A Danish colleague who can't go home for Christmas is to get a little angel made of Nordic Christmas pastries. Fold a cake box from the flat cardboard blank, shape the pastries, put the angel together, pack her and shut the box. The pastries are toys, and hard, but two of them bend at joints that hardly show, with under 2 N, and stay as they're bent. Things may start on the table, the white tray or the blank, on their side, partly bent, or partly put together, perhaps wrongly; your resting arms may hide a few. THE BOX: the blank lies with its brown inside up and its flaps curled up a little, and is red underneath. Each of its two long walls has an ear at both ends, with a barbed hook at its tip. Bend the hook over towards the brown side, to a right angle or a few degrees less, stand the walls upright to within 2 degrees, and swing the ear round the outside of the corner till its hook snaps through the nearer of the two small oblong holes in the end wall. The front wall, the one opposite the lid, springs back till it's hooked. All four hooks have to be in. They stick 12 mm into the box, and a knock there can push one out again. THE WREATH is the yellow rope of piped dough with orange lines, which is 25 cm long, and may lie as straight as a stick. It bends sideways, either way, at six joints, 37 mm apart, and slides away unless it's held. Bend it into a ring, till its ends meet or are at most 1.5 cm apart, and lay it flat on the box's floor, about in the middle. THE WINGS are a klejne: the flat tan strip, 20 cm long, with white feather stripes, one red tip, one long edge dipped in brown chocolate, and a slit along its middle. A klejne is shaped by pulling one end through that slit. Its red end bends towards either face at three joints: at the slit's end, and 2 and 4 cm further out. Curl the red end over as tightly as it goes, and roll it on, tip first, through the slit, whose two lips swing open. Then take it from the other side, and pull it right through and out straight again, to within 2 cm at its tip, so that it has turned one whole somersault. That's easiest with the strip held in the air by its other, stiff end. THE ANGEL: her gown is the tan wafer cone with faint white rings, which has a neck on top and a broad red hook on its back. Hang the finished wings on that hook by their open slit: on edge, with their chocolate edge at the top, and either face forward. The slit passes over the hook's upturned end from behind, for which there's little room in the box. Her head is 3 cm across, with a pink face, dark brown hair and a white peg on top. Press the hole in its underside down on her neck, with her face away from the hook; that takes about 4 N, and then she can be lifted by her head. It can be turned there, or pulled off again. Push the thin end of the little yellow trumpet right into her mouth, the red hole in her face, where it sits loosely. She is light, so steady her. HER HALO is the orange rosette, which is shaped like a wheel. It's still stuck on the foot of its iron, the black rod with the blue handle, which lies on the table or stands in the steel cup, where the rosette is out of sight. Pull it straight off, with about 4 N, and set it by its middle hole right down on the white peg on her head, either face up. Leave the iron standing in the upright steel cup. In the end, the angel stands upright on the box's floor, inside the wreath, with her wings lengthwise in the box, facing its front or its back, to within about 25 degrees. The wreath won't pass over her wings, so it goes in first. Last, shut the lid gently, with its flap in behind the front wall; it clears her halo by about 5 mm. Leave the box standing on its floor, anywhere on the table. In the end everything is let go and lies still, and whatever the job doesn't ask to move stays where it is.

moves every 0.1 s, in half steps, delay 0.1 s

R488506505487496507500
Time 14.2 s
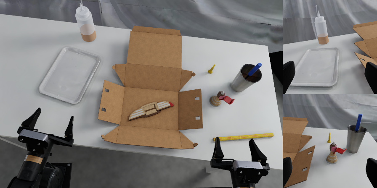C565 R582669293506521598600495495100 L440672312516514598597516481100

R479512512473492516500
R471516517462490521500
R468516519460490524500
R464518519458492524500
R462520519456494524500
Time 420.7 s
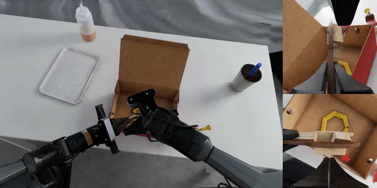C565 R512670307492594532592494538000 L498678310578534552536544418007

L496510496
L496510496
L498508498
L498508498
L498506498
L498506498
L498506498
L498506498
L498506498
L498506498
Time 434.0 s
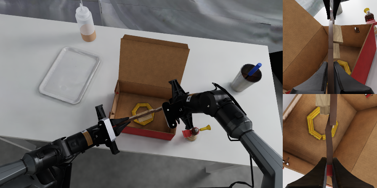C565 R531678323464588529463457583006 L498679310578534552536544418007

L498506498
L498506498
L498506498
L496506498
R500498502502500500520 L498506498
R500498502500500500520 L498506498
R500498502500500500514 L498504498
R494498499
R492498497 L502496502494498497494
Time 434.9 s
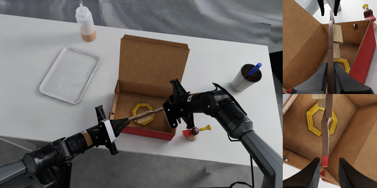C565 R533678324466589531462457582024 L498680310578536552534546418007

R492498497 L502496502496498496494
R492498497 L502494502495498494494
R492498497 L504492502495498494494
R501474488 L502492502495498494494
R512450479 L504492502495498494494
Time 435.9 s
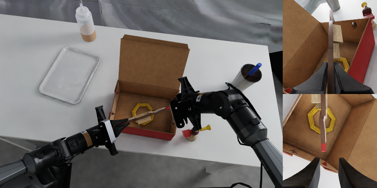C565 R536669320465588531471458586024 L498681309577537551532546418007

R511504487479544510500 L502490502495498492494
R511506487479546510506 L502490502495498492494
R511508485477546510506 L502490504495496492494
R511510483477544510505 L504490502495496492494
R511510483479544508500 L504490502495496492494
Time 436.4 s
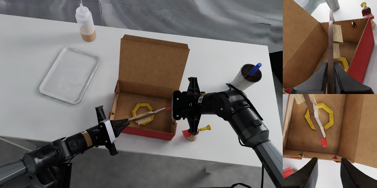C565 R539669320469590531503469595030 L498681309577537551532546418007

R511512483479546508500 L504490502495498492494
R511512483479546508500 L504490502495498492494
R511512483481546508500 L504490502495498492494
R511512483481546508500 L504490502495498494494
R509512483481546508505 L504490502495498492494
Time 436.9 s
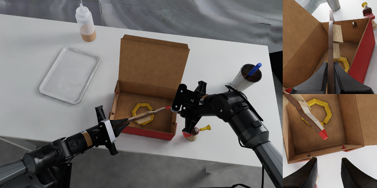C565 R542671319474592529537481591031 L498681310577537552533546418007

R509512483481544508505 L504490502495498492494
R508512481481544508500 L504490502495498492494
R508514481483546508500 L504490502495498492494
R511514483483546508500 L504490502495498492494
R511514483482546506500 L504490502495498492494
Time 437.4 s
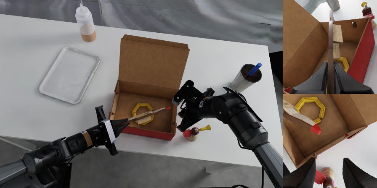C565 R544673317479594527569494573035 L498681309577537551532546417007

R509512485482546506505 L504490502495498492494
R511514483482546506505 L504490502495498492494
R511516483484546505505 L504490502495498492494
R511518483484546505500 L504490504497498492494
R511518483484548503500 L502488504497496492494
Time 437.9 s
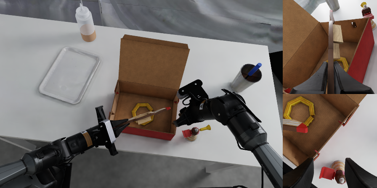C565 R547675316484595525589503545042 L498681309577537551532546417007

R511518483484548503500 L502488504497496492494
R511518483484548503500 L504490504495498492494
R511520483484546503500 L504490502495498492494
R511522483484546501505 L504490502495498492494
R511524483484548501505 L504490502495498492494
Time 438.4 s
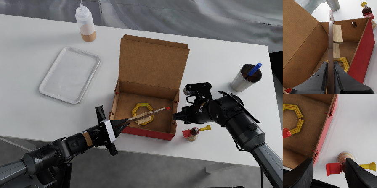C565 R550677315488596523599509512044 L498681309577537551532547418007

R513526483484548501500 L504490502495498492494
R513528483484548499500 L504490502495498492494
R513528483484548499500 L504490502495498492494
R513528483484548499500 L504490502495496492494
R513528483486548497505 L504488504495496492494
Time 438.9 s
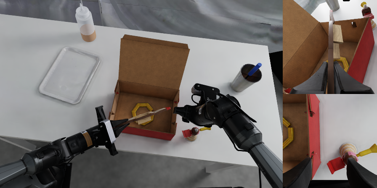C565 R552680314494598520596511476046 L498681309577537551532546417007

R513528483486548497505 L502490504495496492494
R515528483486548497505 L504490502495498492494
R514530481486548497500 L504490502495498492494
R514530481488548495500 L504490502495498492494
R514530481488548495500 L504490502495498492494
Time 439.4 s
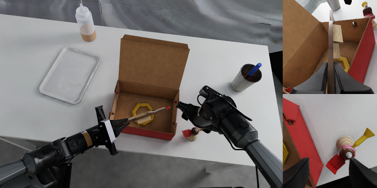C565 R555684313499598517584510447053 L498681310577537552533546418007

R515530483487548493500 L504490502495498492494
R515530483489548493500 L504490502495498492494
R514530481489550493500 L504490502495498492494
R516530480489548493500 L504490502495498492494
R512524481489532493500 L504490502495498492494
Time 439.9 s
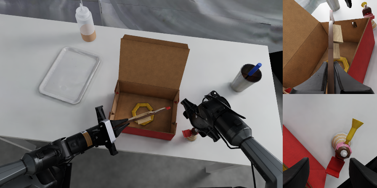C565 R557688311505599514560508420053 L498681309577537551532546418007

R511522483491528493500 L504490502495498492494
R511522483491528493500 L504490502495498492494
R512522481491530491500 L504490502495498492494
R512522481491532491500 L504490504495496492494
R512524481491532491500 L502490504495496492494
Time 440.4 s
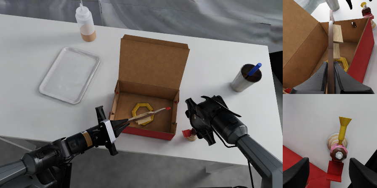C565 R559690310510599511540506408053 L498681309577537551532546417007

R511520483491524493500 L502490504497498492494
R509516483491512493500 L502490504495498492494
R507512485491502493500 L504490502495498492494
R505510486492498495500 L504490502495498492494
R505510486492498495500 L504488502495498492494
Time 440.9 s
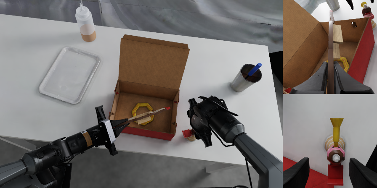C565 R560692310513599509528505404053 L498681309577537551532546417007

R503510486492498495500 L504488502495496492494
R503510486492498495500 L504490502495496492494
R503510486492498495500 L504490504497496492494
R505508486492498495500 L504490502497498492494
R505508486492498495500 L504490500495498492494
R503506488494498497500 L504490500495498492494
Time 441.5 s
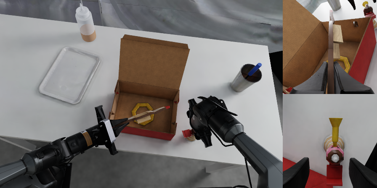C565 R560692309513599508528504404053 L497681310577537552533547418007

R503506490494498497500 L506490499495498492494
R503506492496498496500 L506490499495498492494
R503506492496498496500 L504490500495498492494
R503506492496498496500 L504490500495498492494
R501506492 L504490502495498492494
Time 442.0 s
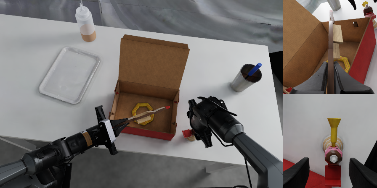C565 R561692309514599507528503404053 L497681310577537552533547418007

R501506492 L504490502495498492494
R501504494 L504490502495498492494
R501504494 L504490500495498492494
R501504494 L504490500495498492494
R501504494 L504490502495498492494
R503504494 L504490502495498492494
R503504494 L504490502495498492494
R502502496 L504490502495498492494
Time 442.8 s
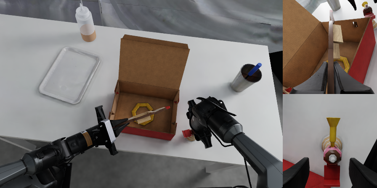C565 R561693308514599507528502404053 L497681310577537552533546418007

R502502496 L504490502495498492494
L504490500495498492494
R504516496 L504490502495498492494
R504526496 L504490502495498492494
R504532498 L504490502495498492494
